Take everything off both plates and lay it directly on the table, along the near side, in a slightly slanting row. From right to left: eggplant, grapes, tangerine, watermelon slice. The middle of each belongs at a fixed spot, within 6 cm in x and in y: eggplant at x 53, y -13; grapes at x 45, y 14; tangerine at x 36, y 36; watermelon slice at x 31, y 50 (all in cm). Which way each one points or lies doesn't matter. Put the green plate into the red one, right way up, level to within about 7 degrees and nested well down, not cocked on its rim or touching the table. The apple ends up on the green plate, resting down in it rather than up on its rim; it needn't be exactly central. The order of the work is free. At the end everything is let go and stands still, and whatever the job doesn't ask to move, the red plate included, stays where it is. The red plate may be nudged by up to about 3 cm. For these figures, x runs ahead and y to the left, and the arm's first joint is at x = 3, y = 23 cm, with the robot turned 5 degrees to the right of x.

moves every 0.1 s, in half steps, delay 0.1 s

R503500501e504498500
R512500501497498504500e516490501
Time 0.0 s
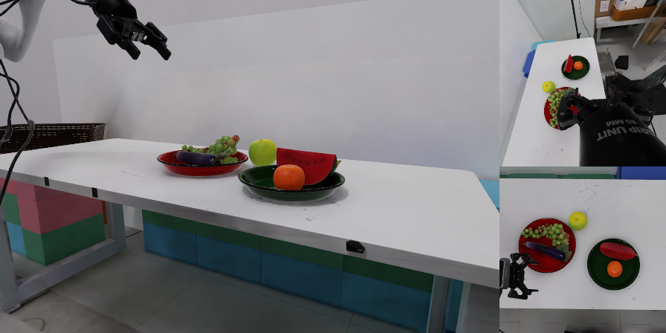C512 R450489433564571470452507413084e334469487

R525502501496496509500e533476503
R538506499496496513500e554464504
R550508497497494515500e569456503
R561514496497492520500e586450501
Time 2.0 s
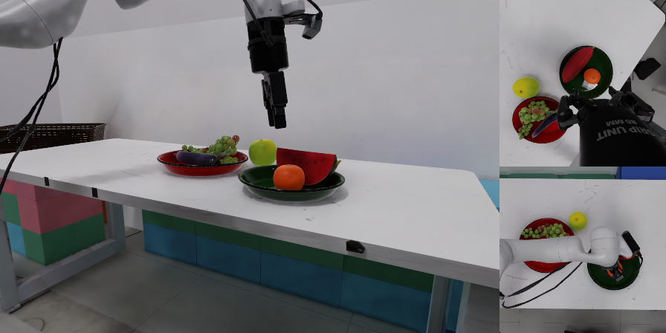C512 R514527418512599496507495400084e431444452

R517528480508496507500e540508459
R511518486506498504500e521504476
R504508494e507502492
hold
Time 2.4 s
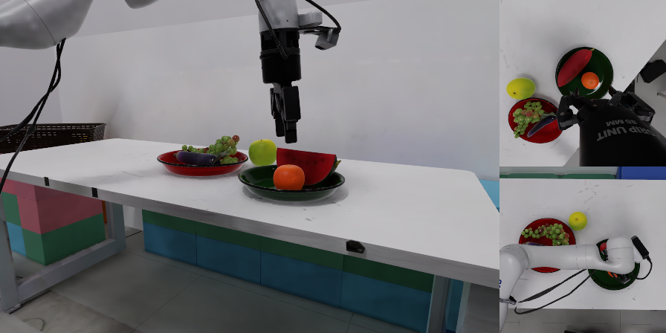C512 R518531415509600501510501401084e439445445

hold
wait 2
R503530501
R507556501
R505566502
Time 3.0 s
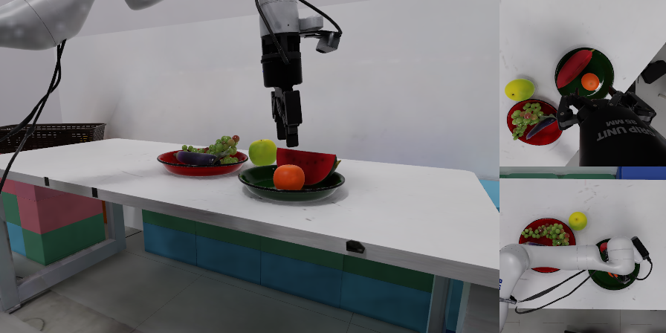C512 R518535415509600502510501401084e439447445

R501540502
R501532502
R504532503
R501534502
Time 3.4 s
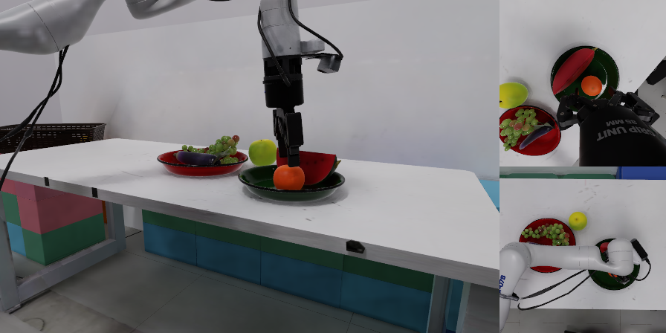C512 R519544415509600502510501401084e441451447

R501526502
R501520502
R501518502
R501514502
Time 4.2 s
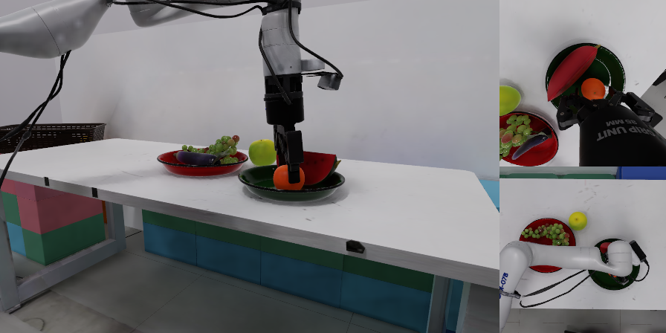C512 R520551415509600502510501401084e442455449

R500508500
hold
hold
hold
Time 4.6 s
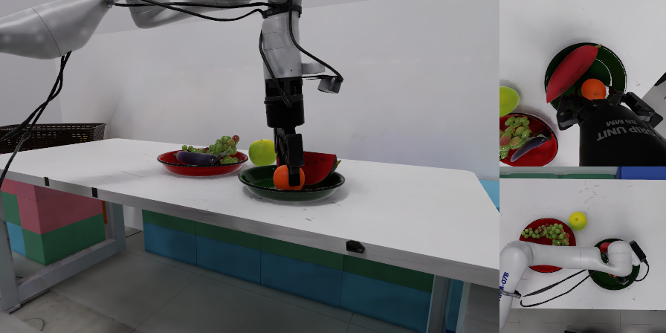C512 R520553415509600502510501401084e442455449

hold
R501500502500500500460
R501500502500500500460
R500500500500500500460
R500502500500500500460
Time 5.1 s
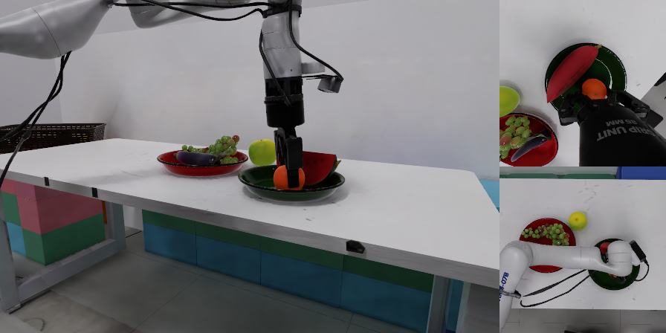C512 R520552415509600502510501401063e442455449

R500502500500500500460
R500502500498500501460
hold
hold
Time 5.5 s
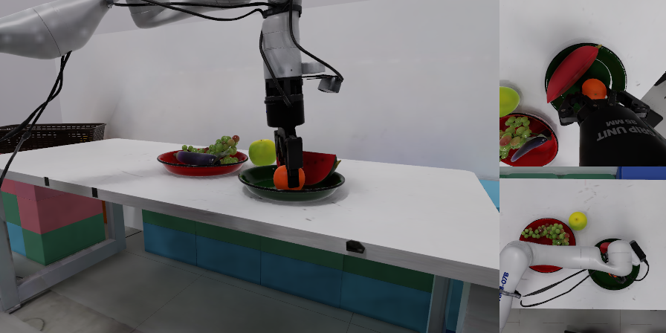C512 R520552415509600501510500401063e442455449

R496472500
R491444500
R472422507
R452418516
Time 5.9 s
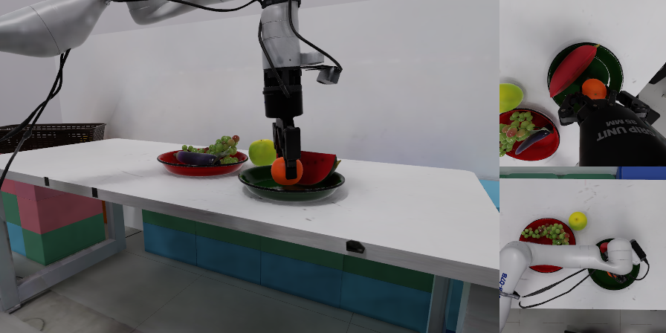C512 R518546415508600501510500401063e440452449

R437422526
R430428527
R429432528
R429432528
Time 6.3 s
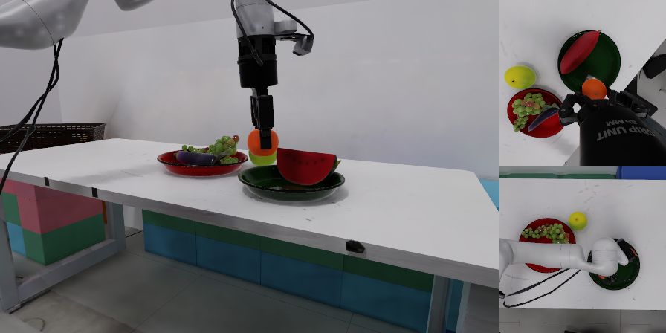C512 R504532419507600501510500401063e429443455

R428432526
R428432526
R457458517
R488482508
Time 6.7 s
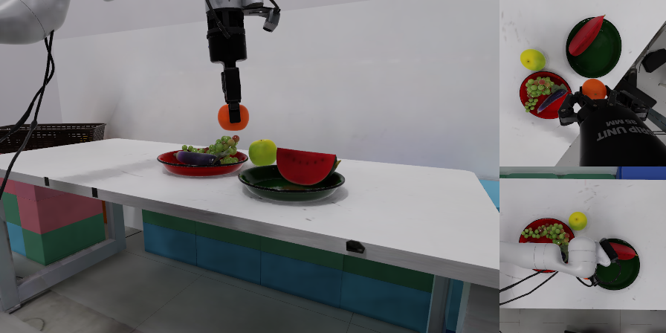C512 R490520423508600501510500401063e416437460

hold
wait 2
R474508507
R447520516
R436524524
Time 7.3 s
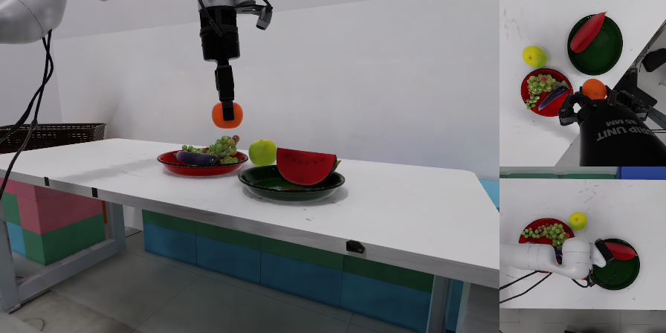C512 R486521424508600501510500401063e412437462

R459514516
R459514516
R447522518
R436526524
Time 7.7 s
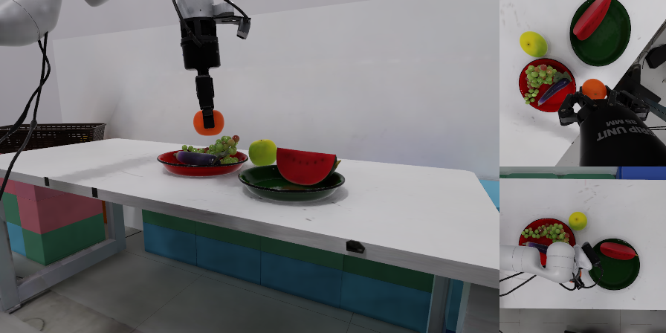C512 R476525428508600501510500401063e403439469

R459514516
R459514516
R446520517
R435526522
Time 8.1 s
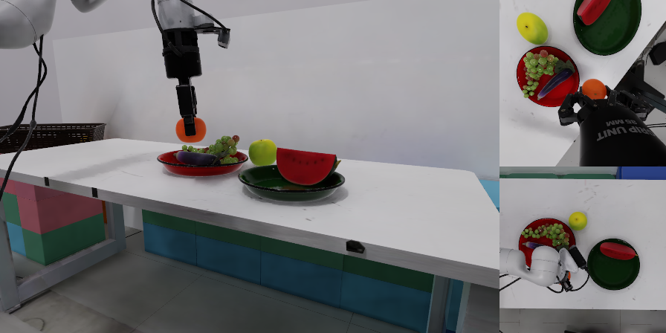C512 R465529431508600501510500400063e394441474

R461516516
R461516516
R447520518
R435524522
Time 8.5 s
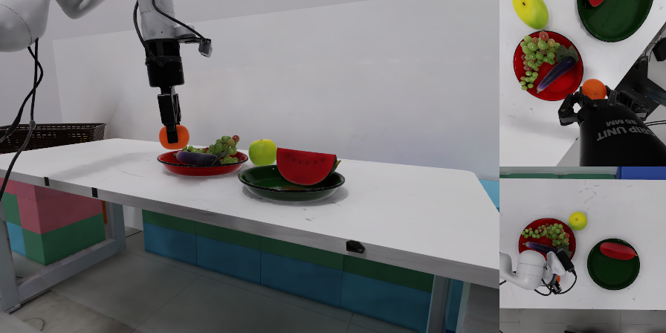C512 R455534434508600501510500400063e385444479

R460516514
R460516514
R447522518
R435526522
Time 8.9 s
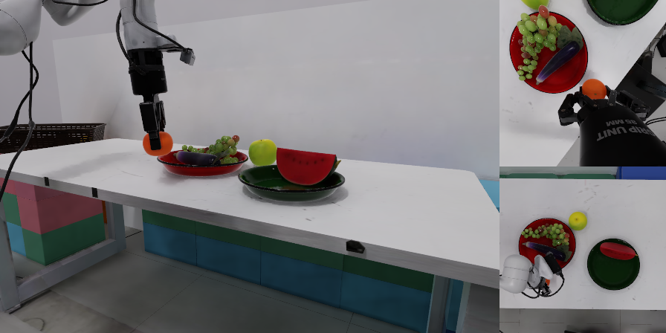C512 R445538437508600501510500400063e375447483

R460516514
R466516513
R460522514
R471516510
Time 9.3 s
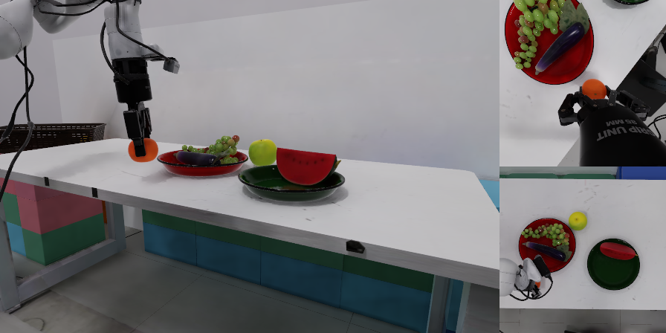C512 R435542440508600501510500401063e366452485

R480518508
R478522509
R475524508
R487514505
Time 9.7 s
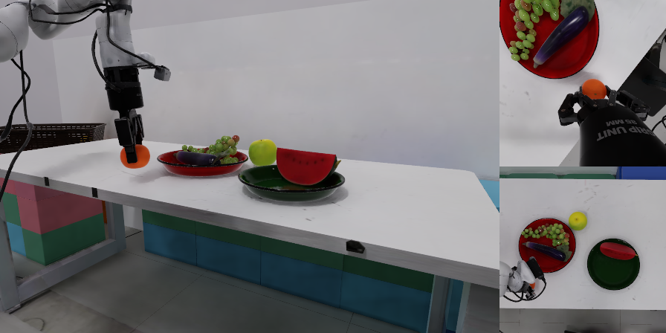C512 R430546442508600501510500401063e360455487

R494514501
R498518501
R496518500
R497514499
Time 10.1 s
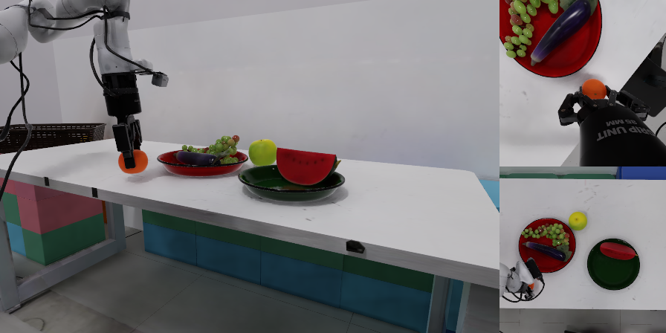C512 R429549442509600501510500401063e359457488

R498512501
R498512501
R498512501
R498512501
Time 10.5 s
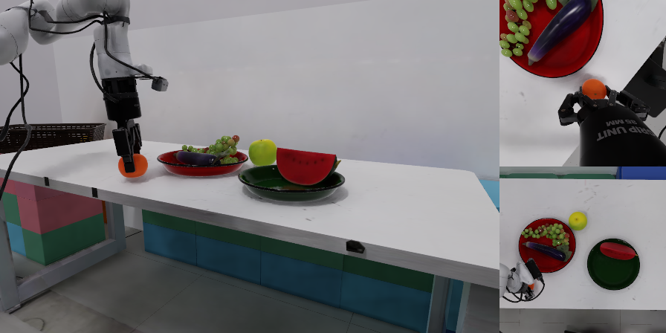C512 R429552443508600501510500401063e359458488

R497510499
R497504499
hold
hold
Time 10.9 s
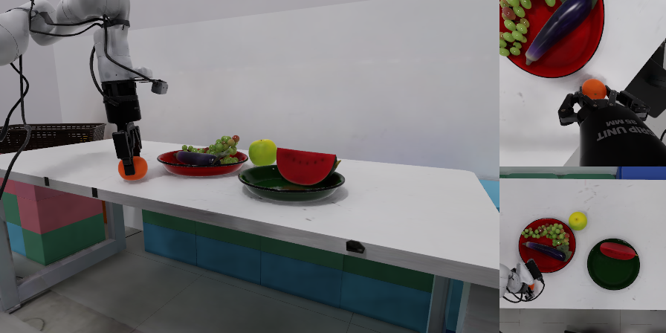C512 R429553442508600501510500401063e359459489

hold
R498502501500500500517
R498502501500500500517
R500500500500500500514
hold
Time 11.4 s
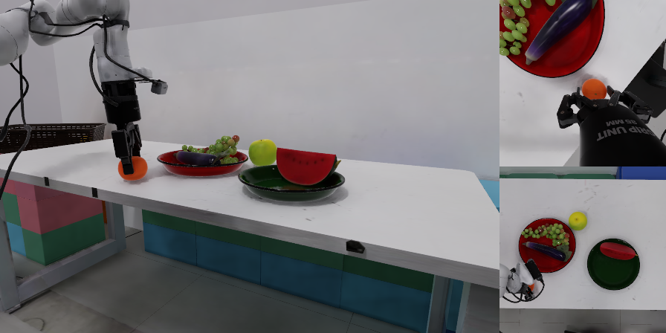C512 R429553443509600501510500401077e358459489

hold
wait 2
R502466504502504499500
R501430506502506499500
R522432520502518495500
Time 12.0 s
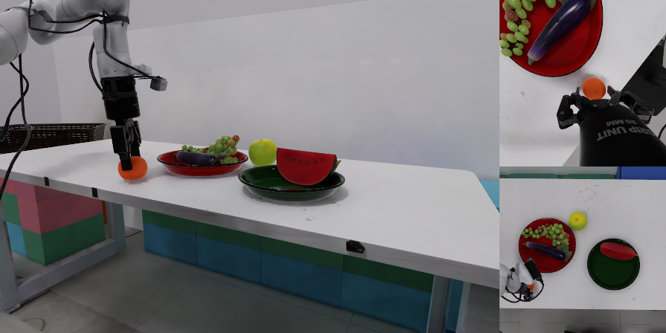C512 R428549443508600501508500400079e358458488

R538454530504532494500
R541472535503534496500
R541480535503534496500
R541484535503536496500
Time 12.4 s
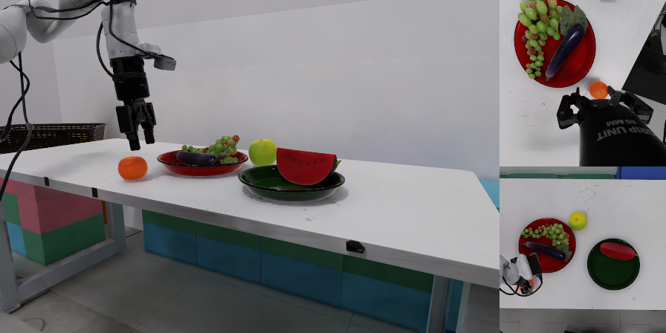C512 R435540449512599501486503401079e358457488

R542486534502536495500
R543486536502536495500
R544486538503538496500
R545486540503538496500
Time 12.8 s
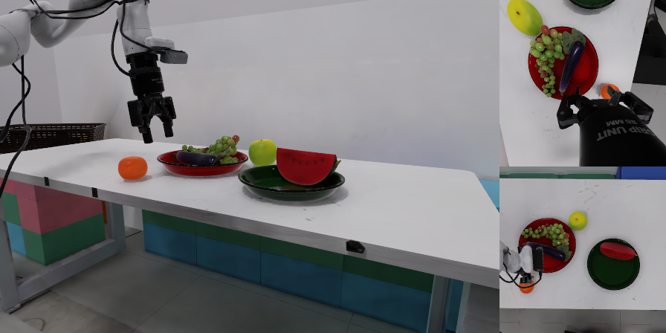C512 R443536456515599499461505408079e360460489

R547486539504540495500
R544488538503538496500
R539490532503532496500
R532492527503526496500
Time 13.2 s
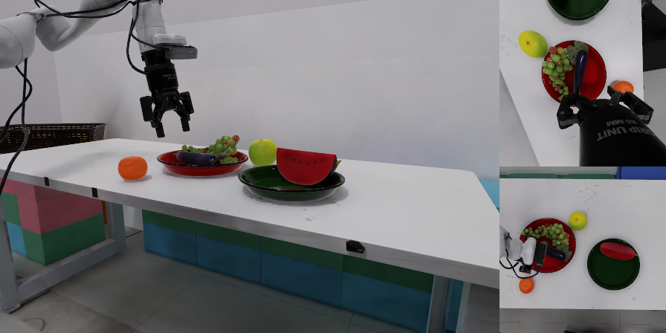C512 R451534463517598498439509422079e364462490

R515496512499512498500e503492496
R512498510499508498500e500490496
R514494513502512499500
R514494511502510499500
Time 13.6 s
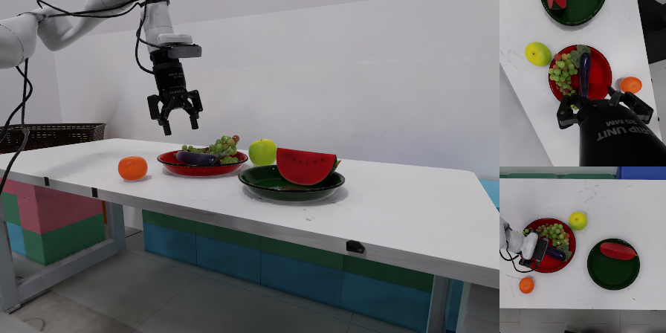C512 R455533467518598496430510429079e365462490

R513496507502508499500
R510498506500508500500
R507498505500506500500
R507498505499506498500
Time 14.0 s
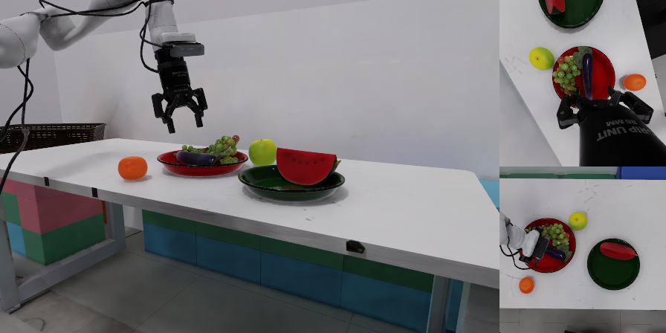C512 R457532468519598496426511434079e367462490

R508496507501508497500
R505498506
R504500503
Re498490496
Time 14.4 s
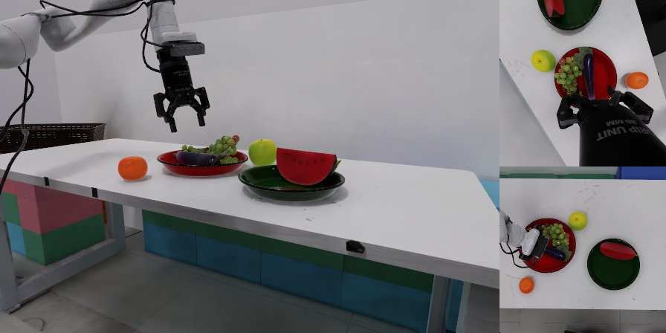C512 R459532469519598495423512437079e367462490

Re498490496
hold
hold
hold
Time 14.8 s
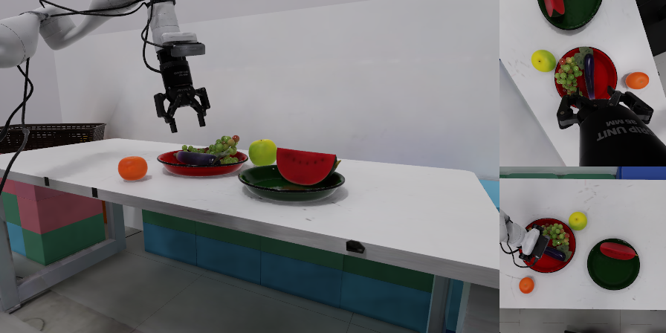C512 R459532469519598495423512437079e367461490

hold
R510518493500500500472
R519538488500498500472
R517558489499498503482
R512560494
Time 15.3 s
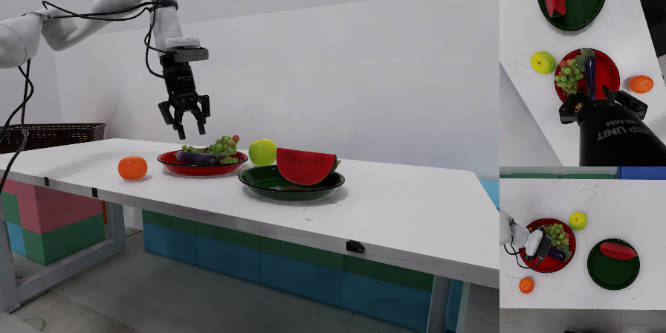C512 R462536468520598495424513436053e368463490

R507554496
R504542495
R503534496
R504528498
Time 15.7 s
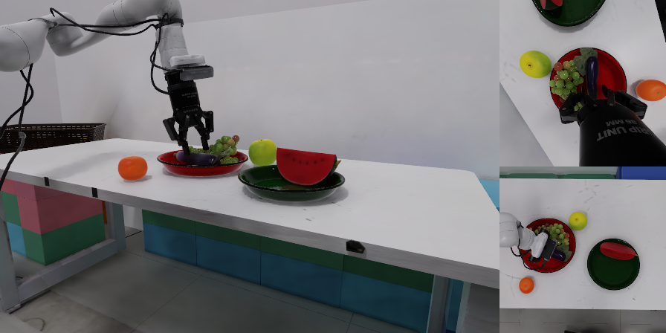C512 R464546467519598495424512436052e370466491

R503524501
R500518500
R500516500
R500514500
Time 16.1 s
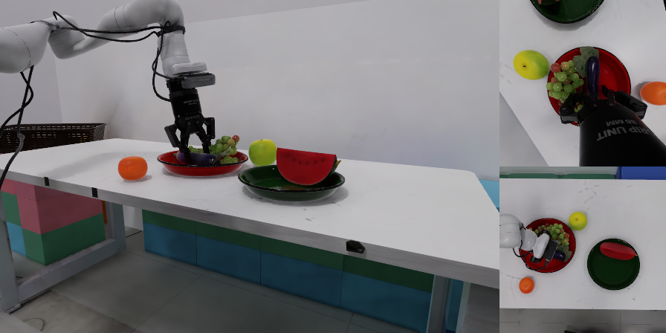C512 R464550467519598495424512436052e371468492

R500512500
R500512500
R500512500
R500510500
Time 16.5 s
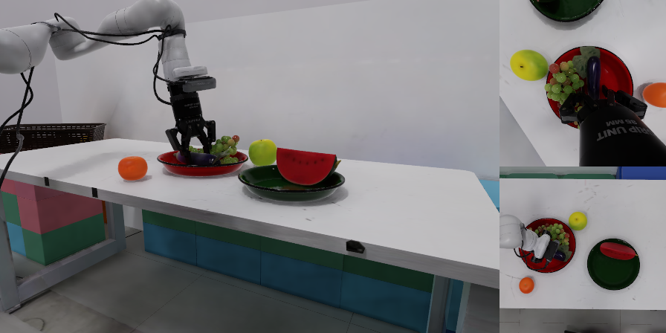C512 R465552467519598495424512436052e371469492

R498506501
hold
hold
hold
R498502501500500500460
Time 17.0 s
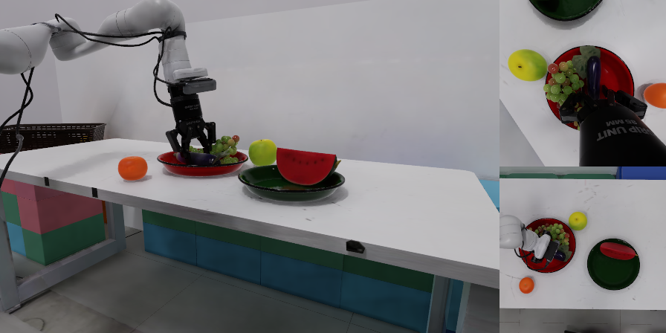C512 R465553467519598495424512436052e371469492

R500502500500500500460
R500500500500500500461
R500500500500500500465
R500500500500500500465
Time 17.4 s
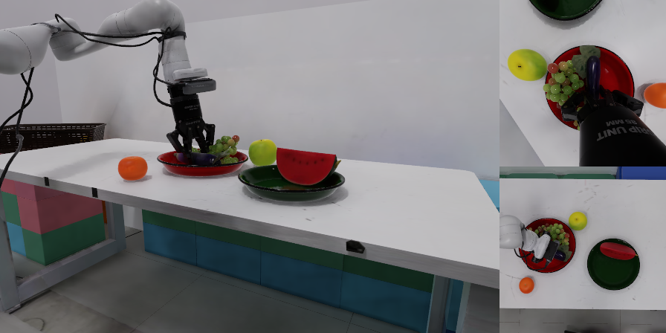C512 R465553467519598495424512436035e371469492

R500500500500500500466
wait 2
R494466501
R487430502
R495394503
R499380503
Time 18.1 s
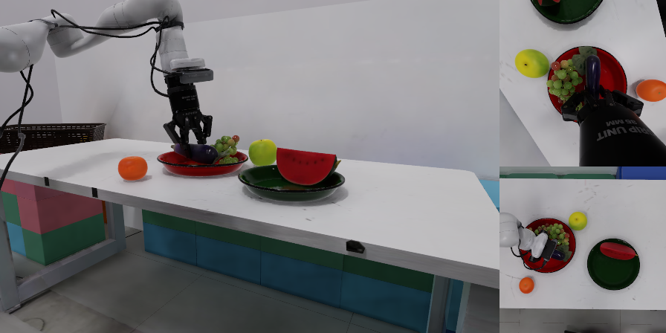C512 R462544467518598495424511436035e370466491

R504424500
R506474499
hold
hold
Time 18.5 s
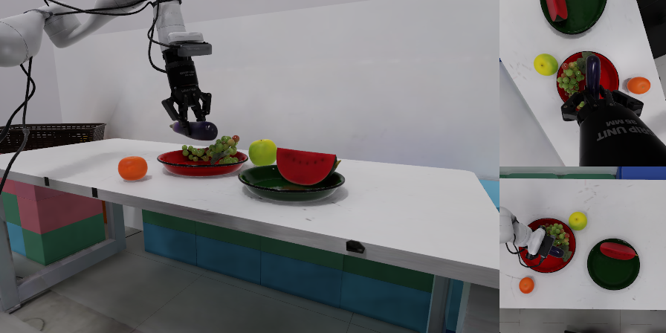C512 R463532467519598495424512436035e371460489

hold
R504500498e504498500
R517498494500498500490e516494496
R534494487500494500490e537488492
R552492478501492502490e556482487
R568492470501492502490e573478481
R580492459501490502490e587474473
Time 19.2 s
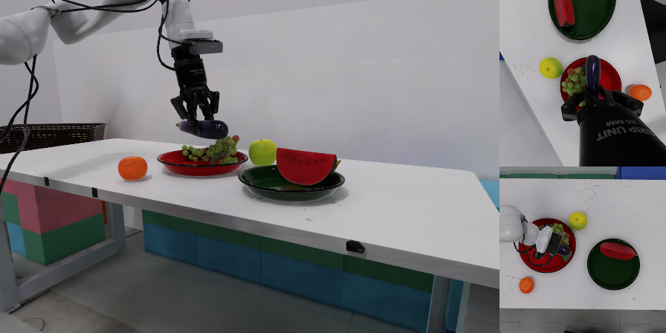C512 R471531465519598496428511432035e379457487

R589494450503488501490e599474465
R599496438503488501490e610474455
R605498424501488502490e619476443
R608502413502486504490e625480434
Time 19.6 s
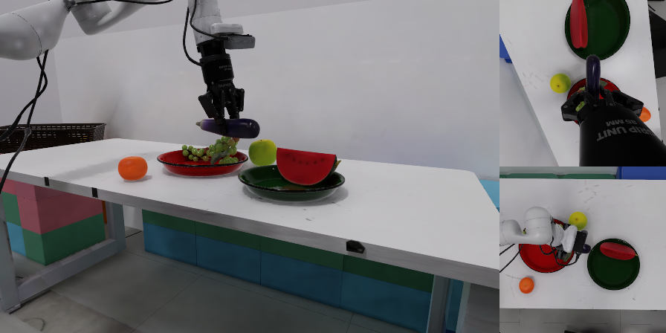C512 R489529455519598499435511424035e399452479

R609508401502484504490e627484424
R607514389503486501490e623488415
R603518380502486499490e615494408
R595522375500486500490e611500401
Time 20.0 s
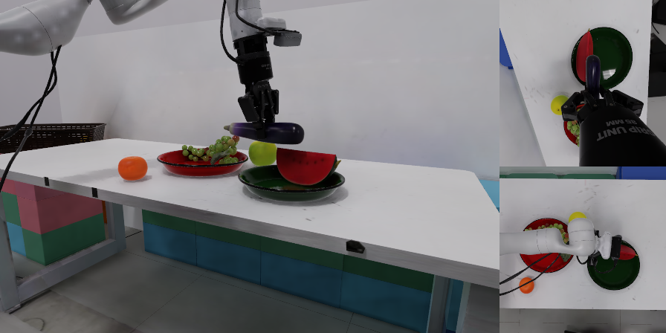C512 R511530435518598502447512416035e423450464

R586528370500486500490e604504395
R577532369502486499490e595508391
R566534370503488501490e586512391
R557534374500490500490e576516394
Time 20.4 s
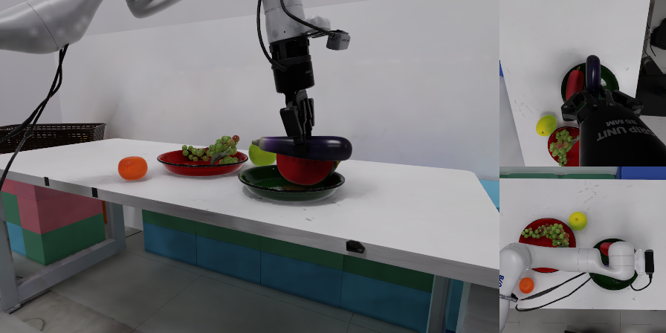C512 R529535411518598504458512410035e442450444

R546534380500490500490e562518401
R535532392500490500490e550518409
R528530405500494500490e539516422
R521524422502496499490e529514438
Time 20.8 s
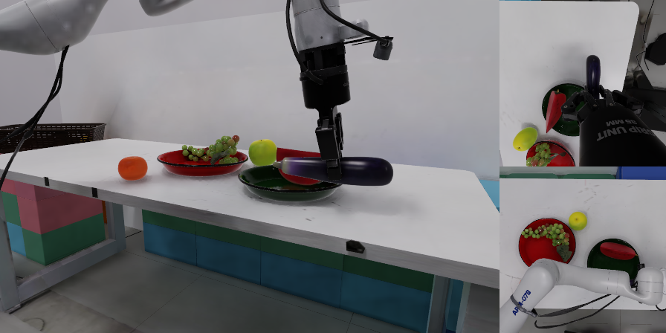C512 R538542388518598505466512407035e454453426

R514518444502496499490e519512454
R507512465e510506475
R503504487e504502494
hold
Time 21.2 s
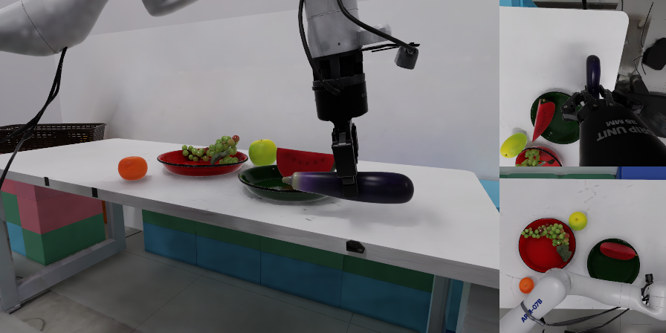C512 R540545378519598507468512406035e458456417

hold
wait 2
R500514500
R500526500
R498528501
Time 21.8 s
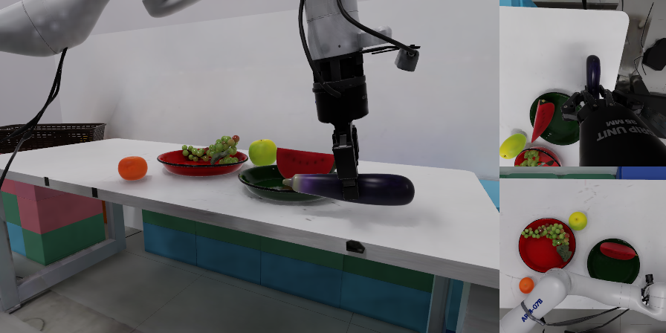C512 R541546378519598507468512406035e459456417

R498522501
R501518502
R501514502
R499512503
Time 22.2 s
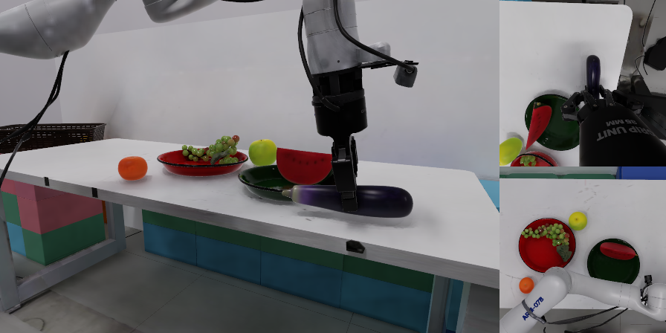C512 R540551378519598506468512406035e459458418

R498512501
R499512503
R501510502
R501506502
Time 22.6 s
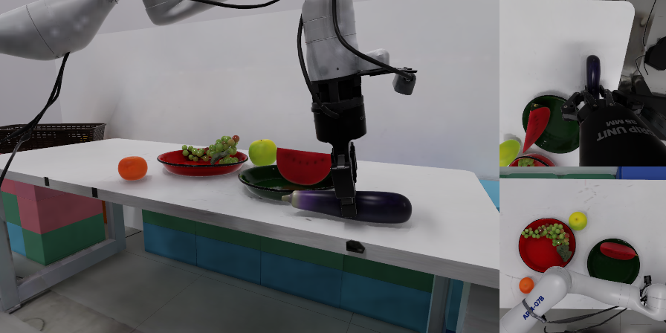C512 R540553378519598506468512406035e459459418

hold
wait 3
R500502500500498500536
R500502500500498500536
R500500500500500500530
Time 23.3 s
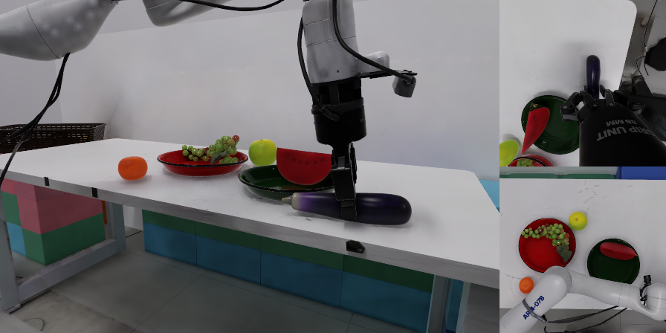C512 R540554378519598507469512406049e460460419

R500500500500500500510
hold
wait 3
R492466502500502500500
R487432505
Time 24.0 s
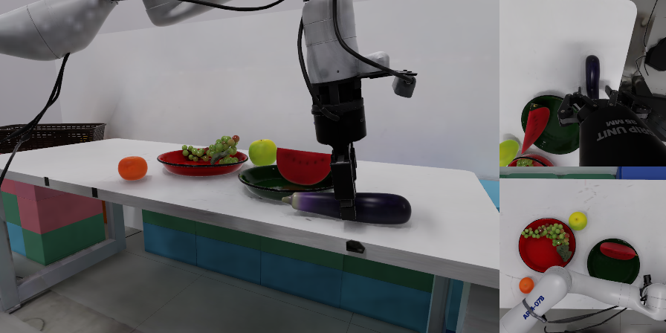C512 R540553378518598507468512406069e459459419

R489406531503508501500
R488404556505514502500
R489408571505512502500
R488410573506514504500
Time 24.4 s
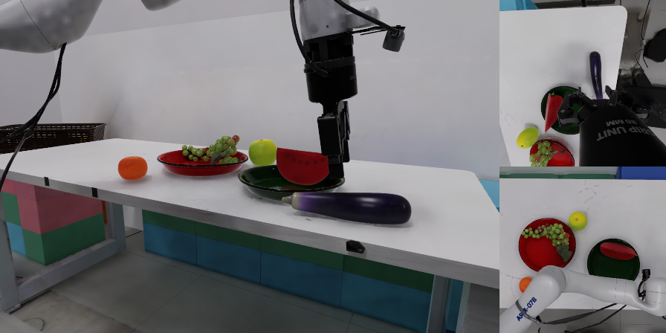C512 R537536386517598508460514409069e455451420

R488412573508514503500
R487414572508514503500
R492448542503508501500
R500482513
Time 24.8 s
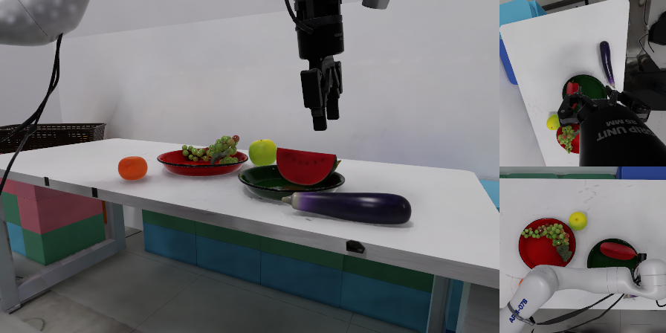C512 R534520400515598511451517415069e451445421

hold
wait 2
R498506514503502501500e498502510
R493522557505510502500e490508541
R487542606506516504500e477514577
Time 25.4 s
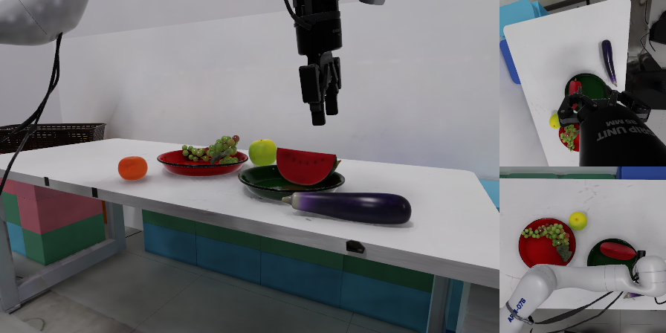C512 R534520403516598512448518417069e449445424

R475556636507518505500e467520598
R471558627507516505500e466522592
R474544585505510504500e476518562
R488518538e489508526
